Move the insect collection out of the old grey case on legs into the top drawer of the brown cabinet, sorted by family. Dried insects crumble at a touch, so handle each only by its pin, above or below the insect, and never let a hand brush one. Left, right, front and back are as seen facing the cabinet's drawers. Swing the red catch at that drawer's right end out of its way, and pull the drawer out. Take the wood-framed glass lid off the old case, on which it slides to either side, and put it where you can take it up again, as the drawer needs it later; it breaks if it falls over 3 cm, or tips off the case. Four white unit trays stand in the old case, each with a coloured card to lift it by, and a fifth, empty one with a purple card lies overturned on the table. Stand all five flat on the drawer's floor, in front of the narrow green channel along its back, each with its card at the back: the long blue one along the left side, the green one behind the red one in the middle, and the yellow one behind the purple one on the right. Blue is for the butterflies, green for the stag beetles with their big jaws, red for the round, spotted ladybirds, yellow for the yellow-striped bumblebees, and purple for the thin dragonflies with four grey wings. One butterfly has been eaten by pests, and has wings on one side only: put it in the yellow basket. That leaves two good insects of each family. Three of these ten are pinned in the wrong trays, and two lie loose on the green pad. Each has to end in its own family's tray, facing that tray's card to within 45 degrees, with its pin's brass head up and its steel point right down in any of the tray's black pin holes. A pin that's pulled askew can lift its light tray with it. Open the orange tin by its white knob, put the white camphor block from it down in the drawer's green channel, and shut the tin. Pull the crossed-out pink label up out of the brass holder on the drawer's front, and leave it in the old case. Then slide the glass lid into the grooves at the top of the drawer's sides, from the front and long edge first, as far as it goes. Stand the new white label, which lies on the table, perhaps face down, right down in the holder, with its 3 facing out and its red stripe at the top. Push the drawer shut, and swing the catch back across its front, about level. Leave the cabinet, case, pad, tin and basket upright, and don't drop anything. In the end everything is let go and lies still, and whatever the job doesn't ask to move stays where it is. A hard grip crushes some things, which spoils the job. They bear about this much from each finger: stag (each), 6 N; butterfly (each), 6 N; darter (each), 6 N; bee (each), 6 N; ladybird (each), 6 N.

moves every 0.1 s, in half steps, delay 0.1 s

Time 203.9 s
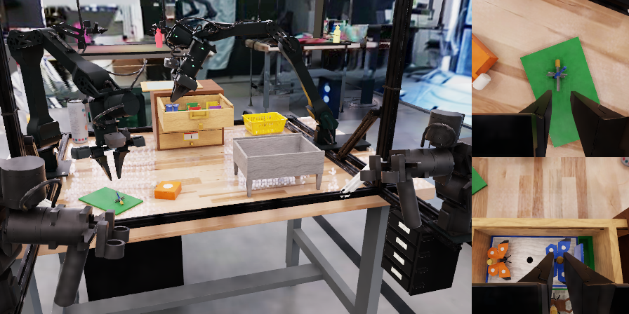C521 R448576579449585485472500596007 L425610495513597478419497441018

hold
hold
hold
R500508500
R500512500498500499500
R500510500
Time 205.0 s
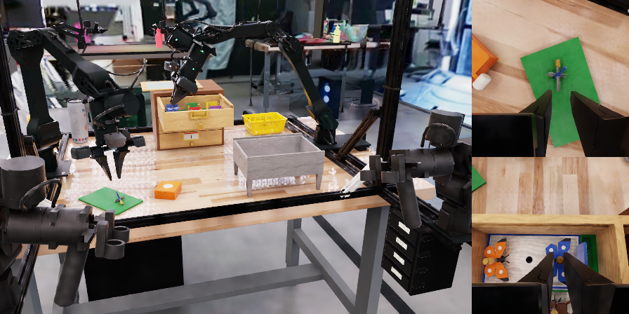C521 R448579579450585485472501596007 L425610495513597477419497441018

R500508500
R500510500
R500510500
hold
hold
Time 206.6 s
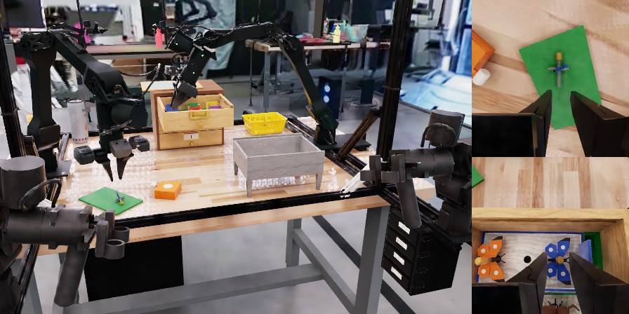C521 R448580579450585484472501596018 L426610494498600499419498441018

R500488500
R500490500
R500490500
R500490500
R500490500
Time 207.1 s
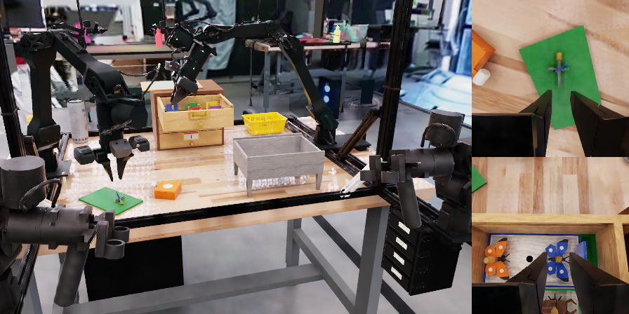C521 R448577579449585484472501596018 L426610494498600499419498441018

R500494500
hold
hold
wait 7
L498518499
L497532500498498499500
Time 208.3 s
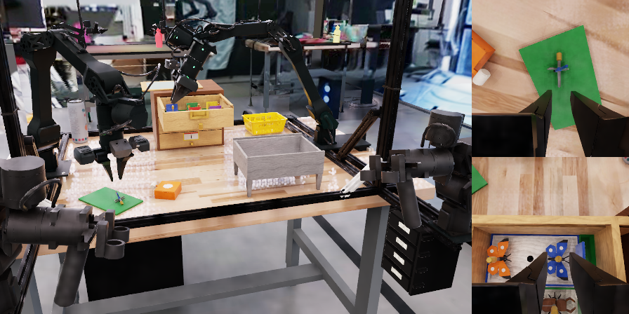C521 R448577579449585484472501596018 L426610494498600499419498441018

L497528500
L500522500
L501520498
L500520500
L500514500
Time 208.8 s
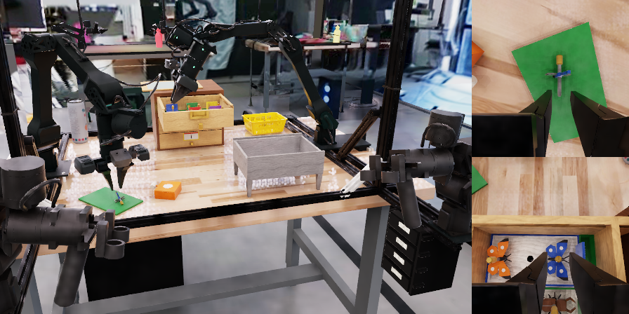C521 R448577579449585484472501596018 L425617494499600498420498441018

L500510500
L500510500
L500510500
L500510500
L500510500
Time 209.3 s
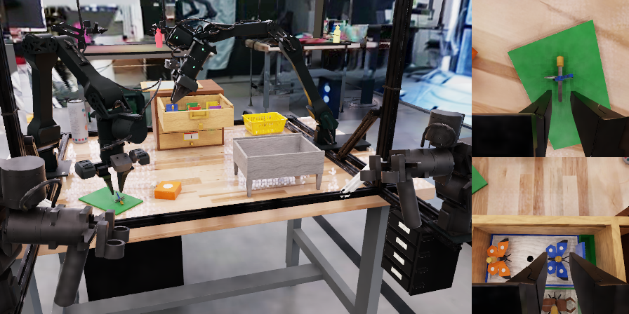C521 R448577579449585484472501596018 L425620494499600498420498441018

L500510500
L501506498500498500488
L500504500500498500488
L500500500500500500494
hold
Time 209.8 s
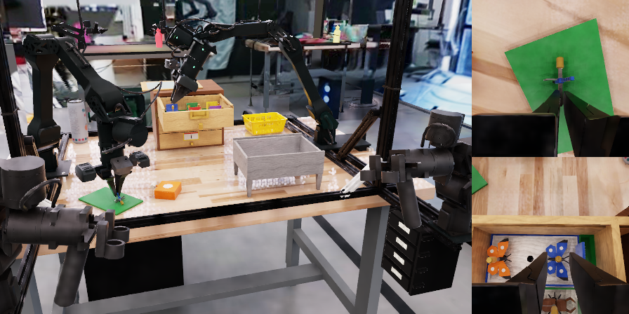C521 R448577579449585484472501596018 L425621494499600498420498440004

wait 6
R519486482491506506500 L500478500
R536472462484512511500 L500454500
R548466451482514511500 L502442501
R548466454482516511500 L508452506502494494500
R548468456482516511500 L516460512501488488500
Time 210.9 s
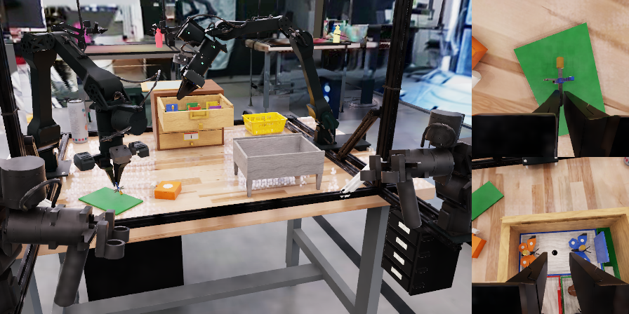C521 R455571572443580480479509597018 L425613494499600498420498440004

R547468458482514511500 L519462515502486487500
R548468456482514511500 L524466518505484484500
R548468456480516513500 L529470522506482482500
R546470460482514514500 L529474522505482481500
R547472461482514511500 L529474522505482481500
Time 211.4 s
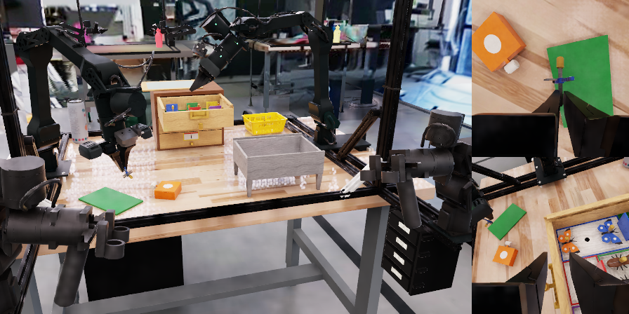C521 R467562561431569477490522597018 L431604499512599502429510430004

R550470460480514513500 L529472522506480479500
R548470464482514511500 L527472521505480481500
R549470459480514513500 L529472522505480481500
R549470459479514514500 L530472523506480479500
R543474463482512514500 L529472522505482481500
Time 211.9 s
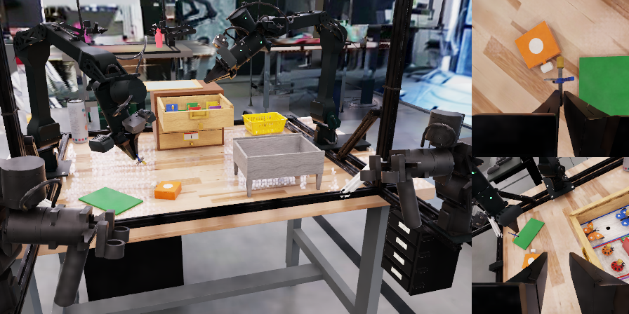C521 R480555551421557476498537593018 L439598504527596510444524420004

R538476456480512513500 L529472522505482481500
R537474448479514514500 L530470523506480479500
R532480451482514511500 L527474521505482481500
R515490477491508506500 L529470525506480479500
R502498497 L538464529507474475500
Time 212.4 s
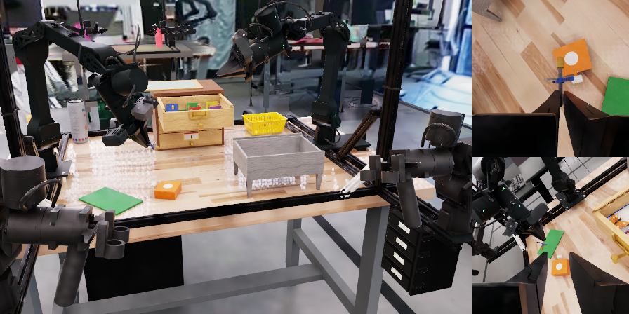C521 R489548540412543478503551586018 L446590510542589520464537414004

L542458534507470470500
L542458534507472470500
L540460533507472470500
L541458532506472472500
L541460532506472472500
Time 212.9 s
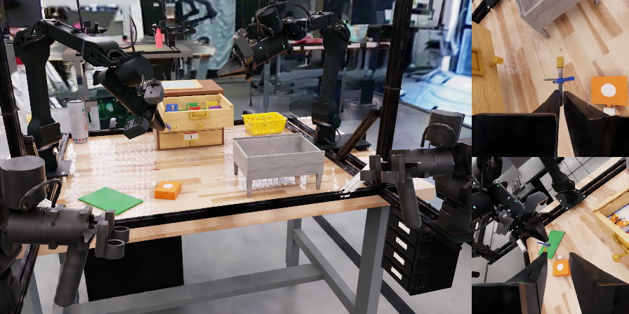C521 R489548540413543478503551586018 L456580518555575536494547412004

L540458533507472470500
L539460532507472470500
L539460532507472470500
L540458533506472472500
L540458530506472472500
